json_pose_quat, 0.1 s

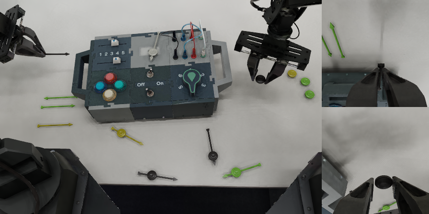R 265 -166 94, -20 8 -98, -39 -92 1, 22. L 352 389 95, 1 -40 -92, 100 4 -1, 2. Camera -105 6 706, 44 9 -90, 3 -100 -8
{"right": {"position": [0.265, -0.166, 0.094], "rotation": [0.018, -0.975, 0.196, 0.106], "gripper": 0.022}, "left": {"position": [0.352, 0.389, 0.095], "rotation": [0.145, 0.678, 0.706, -0.145], "gripper": 0.002}}

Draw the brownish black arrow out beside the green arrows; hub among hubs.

{"right": {"position": [0.282, -0.182, 0.084], "rotation": [0.015, -0.983, 0.154, 0.098], "gripper": 0.019}, "left": {"position": [0.352, 0.392, 0.063], "rotation": [0.146, 0.672, 0.712, -0.145], "gripper": 0.000}}
